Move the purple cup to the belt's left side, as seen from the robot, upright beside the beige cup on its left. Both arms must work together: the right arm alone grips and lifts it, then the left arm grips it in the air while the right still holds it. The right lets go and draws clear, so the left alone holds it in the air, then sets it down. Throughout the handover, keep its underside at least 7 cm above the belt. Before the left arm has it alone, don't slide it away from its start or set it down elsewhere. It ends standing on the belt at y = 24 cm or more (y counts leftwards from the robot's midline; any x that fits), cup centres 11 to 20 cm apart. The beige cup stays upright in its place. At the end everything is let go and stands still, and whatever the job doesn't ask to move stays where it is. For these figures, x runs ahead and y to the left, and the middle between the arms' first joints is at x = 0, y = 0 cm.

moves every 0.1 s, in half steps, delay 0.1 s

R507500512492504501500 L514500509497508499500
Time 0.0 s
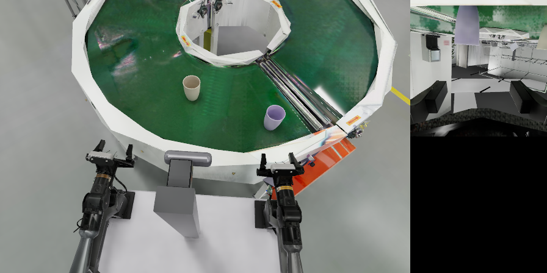C563 R572705342497514599400505496085 L425706349507512599402482510086

R511500523484508502500 L531500518494516500500
R525494546475514503491 L553498531491526499500
R532476563474516504491 L569494539491532499500
R527460558486514503500 L558486533497526497500
R528458564489512504494 L562476536499524496500
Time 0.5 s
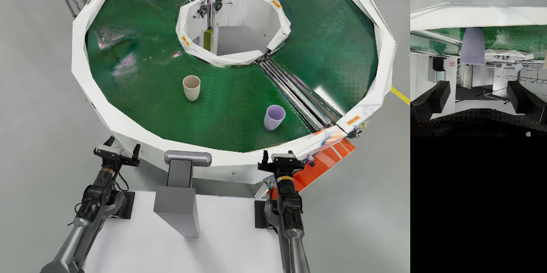C563 R576711348503534594400504502077 L433710353521522595405482525086

R533462571485512506494 L569470539500526496500
R533462573485512506500 L571466543502526495500
R533464577484510504494 L574464546503526492500
R532466580481508506495 L579466548501528493500
R530470576481506506500 L581466545501530491500
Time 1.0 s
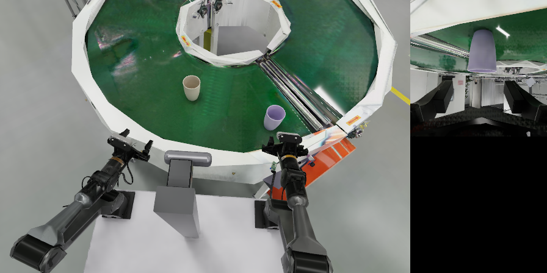C563 R581709360508550586400500510068 L445711360536529589410484541086

R528472575480504508494 L583464547503532490500
R528474575476502510494 L581466547503530490500
R524472572478502509500 L577466547503528490500
R523472573478500511494 L577464547503528490500
R521474575477500511494 L579468548502530488500
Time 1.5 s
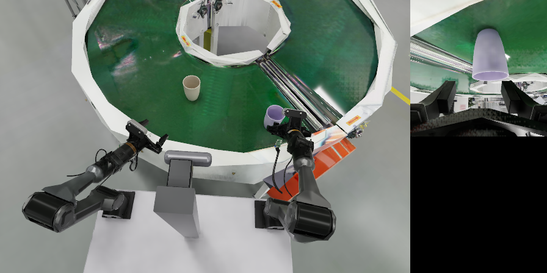C563 R587710376506568573401495513060 L461711369554533577421488561086

R519472568479500513500 L572464545504526488500
R510470541488500509500 L573462544502526488500
R504468516 L569460544502526488500
R503466501 L564460541502524488500
R502462499506500500500 L544460530504516490500
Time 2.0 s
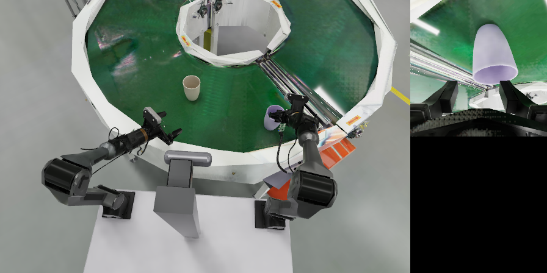C563 R589712386501578563401491514056 L476712377570535562435495576086

R502462499508500499500 L536458526507512491500
R502462499506500500500 L532456526507508491500
R502462499506500500500 L530454527507508491500
R502462499508500499500 L527452524507506491500
R500462500508500499500 L524452518509506490500
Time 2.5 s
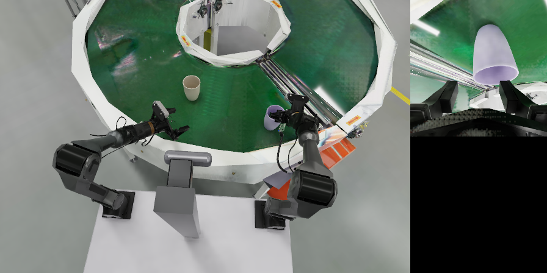C563 R589712386501578563401490514056 L483713381577536553444498583086

R500462500508500499500 L520450518509504490500
R500462500508500499500 L520450518510504492500
R500462500508500499500 L520448518510502492500
R502462499508500499500 L520448518510502492500
R500464500506500500500 L514448514509500490500
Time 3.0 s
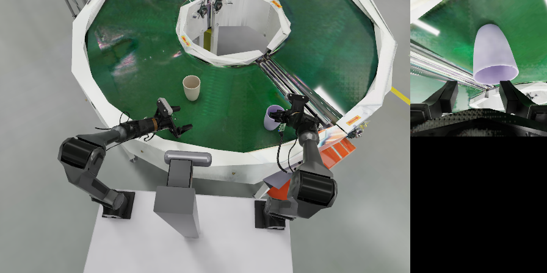C563 R589711386502577563401491514056 L486713383580537548449499586086

R500472500 L509448512509498490500
R499480498 L506446510510496492500
R501482497 L504446511512496491500
R501482497 L503446512512496491500
R501482497 L502448510512494491500
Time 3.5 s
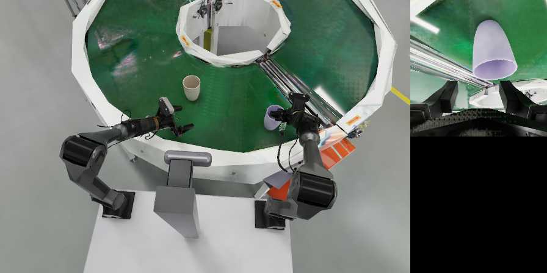C563 R589710386502577564401490514056 L488714383581537546451500587086

R501482497 L500446511512494491500
R501482497 L500446511512494491500
R501482497 L501446513512494491500
R500486500 L501446513512494491500
R500492500 L500446511512494491500
L500446511512494491500
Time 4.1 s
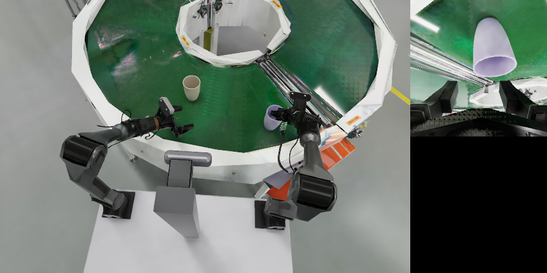C563 R589708386502576565401490514056 L488714383581537545451500587086

L501446513512494491500
L501446513512494491500
L500446511512494491500
L500446511512494491500
L500446511512494491500
L501446513512494491500
L501446513512494491500
L500452511510494492500
L501456508508494493500
L501456508508494493500
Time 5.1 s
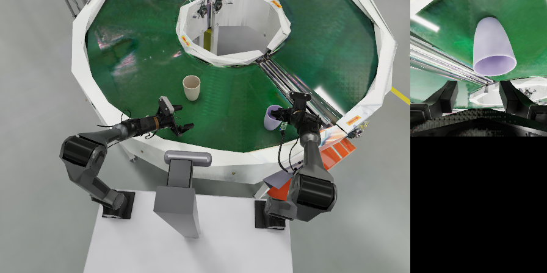C563 R589707386502576565401490514056 L488713383581536546451500587086

L499458509508494493500
L499458509508494493500
L499458509508494493500
L499458509509494494500
R504512520 L499458509509494494500
R508524542502500499500 L499458509508494493500
R510550552 L499460509508494493500
R511566554 L499460509509494494500
R508566546504496499500 L499460509509494494500
R503566533 L499460509508496493500
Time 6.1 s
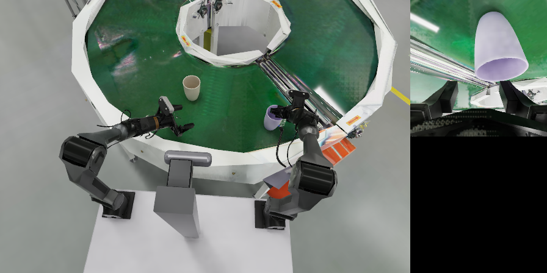C563 R591715393502576565402489515056 L488712383581536546451500587086

R499568520501498497500 L499460509508496493500
R501556508 L499460509508494493500
R499544503 L499460509509494494500
R497524499499500496460 L499462509509494494500
R495514498499498496460 L499462509509494494500
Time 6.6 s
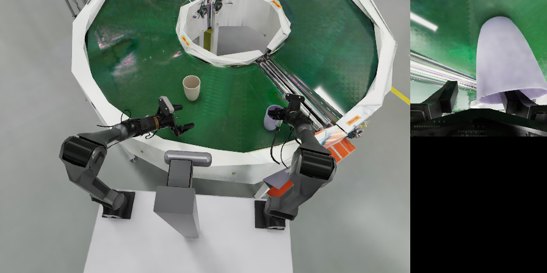C563 R592725397502575567402489515048 L488712383581535546451500587086

R494510496499498496460 L499462509509494494500
R494510496499498496478 L499462509509496494500
R495512493497498497493 L499462509509496494500
R495512493497496497493 L499462509509494494500
R493512494497496497493 L499462509509496494500
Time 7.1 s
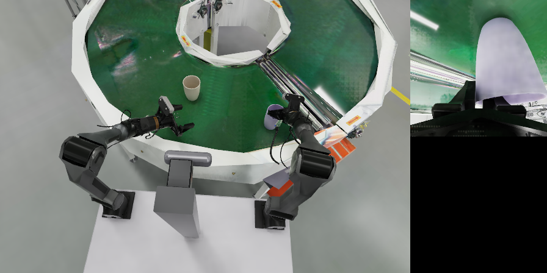C563 R592725398503574567402490516007 L488712383581535546451500587086

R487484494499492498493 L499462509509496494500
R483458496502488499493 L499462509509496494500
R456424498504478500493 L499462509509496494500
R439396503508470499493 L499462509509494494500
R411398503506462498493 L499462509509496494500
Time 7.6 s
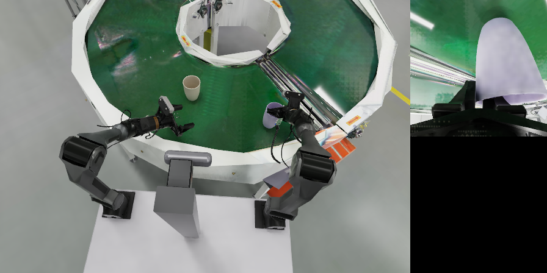C563 R589718398498573568401488510007 L488712384581535546451500587086

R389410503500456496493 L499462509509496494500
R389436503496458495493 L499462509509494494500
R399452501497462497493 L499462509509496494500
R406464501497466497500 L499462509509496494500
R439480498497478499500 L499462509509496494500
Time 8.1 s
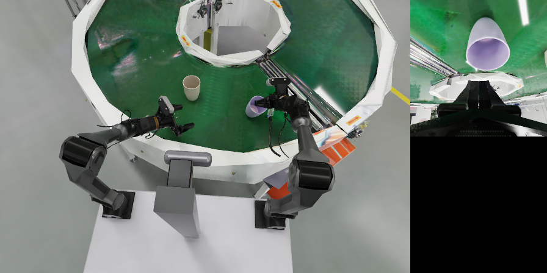C563 R569702400480573566402490482000 L488712384581535546451500587086

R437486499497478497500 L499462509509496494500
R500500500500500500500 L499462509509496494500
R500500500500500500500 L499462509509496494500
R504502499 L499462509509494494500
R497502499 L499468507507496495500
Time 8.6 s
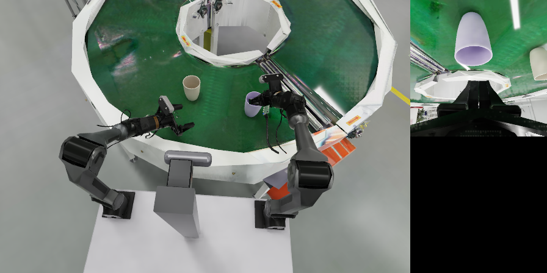C563 R563699400476573564404490475000 L488711384582534547450499587086

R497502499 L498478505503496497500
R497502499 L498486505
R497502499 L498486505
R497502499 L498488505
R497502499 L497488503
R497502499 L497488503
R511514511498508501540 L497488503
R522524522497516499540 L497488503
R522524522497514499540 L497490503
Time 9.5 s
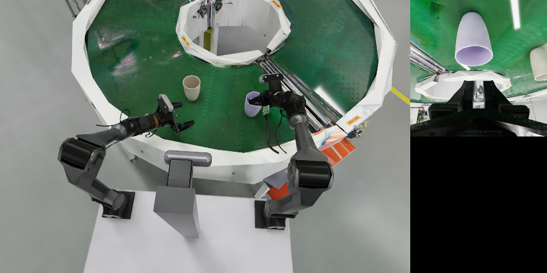C563 R563700401477573564403490477021 L488709384582532548450499587086

R522524523497514499524 L497490503
R519518525499514498510 L497490503
R517516527501514497500 L497490503
R516510524501512497500 L497490503
R513506521503510497500 L497492503
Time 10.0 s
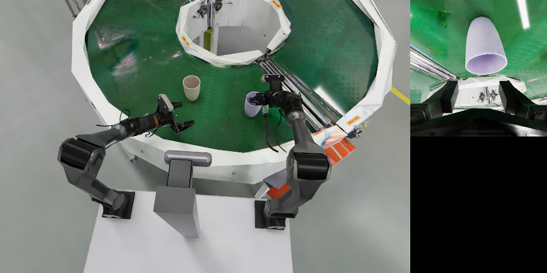C563 R567706405484576563401489488055 L488708384582532548450499587086

R510504520503508497500 L499494503
R510502520503508497500 L500496504
R509502518503506497500 L500498504
R509500518503506497500
R506496515505504496500
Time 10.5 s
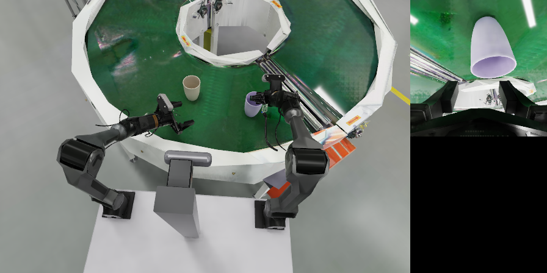C563 R569710407488577563401489494055 L488707384581532548449498586086

R504492511505502496500
R503488507505500496500
R503488507505498496500
R502488506505498496500
R502488506505498496500
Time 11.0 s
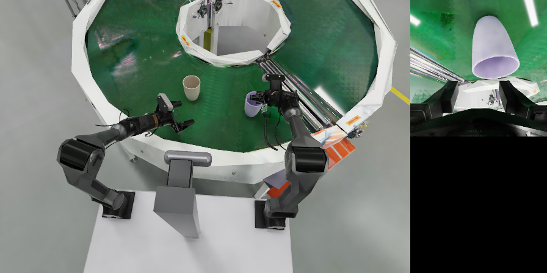C563 R570710408489577563401489496055 L488707385581532549449498586086

R502490506505498496500
R502490506
R502490506
R502490506505498496500
R502490506505498496500
R502490506
R501492504
R501492502
R501494502
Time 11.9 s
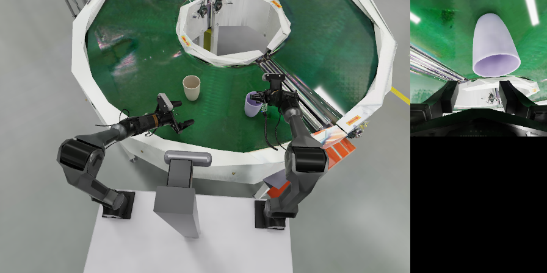C563 R570710409489576564401490496055 L488707385581532549449498586086

R501494502
R501494502
R501494502
R501494502
R500496500
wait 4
R500510515
R501524530
R500550539
R500574537
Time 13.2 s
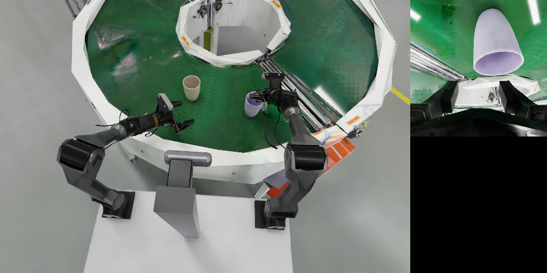C563 R570711412490575565401491495055 L488707385581532549449498586086

R498564527
R498558516
R499558507
R498550501
R497540499
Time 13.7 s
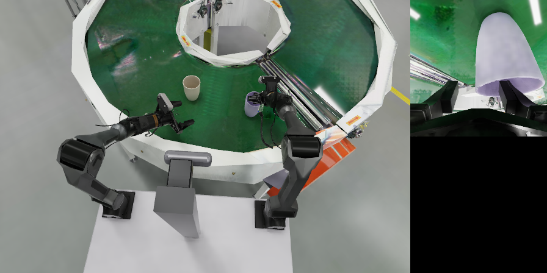C563 R570722417490575565401492494055 L488707385581532549449498586086

R499524496499502503460
R498514494499502503460
R500510494499502503460
R499510492497502503479
R499510492496502501493
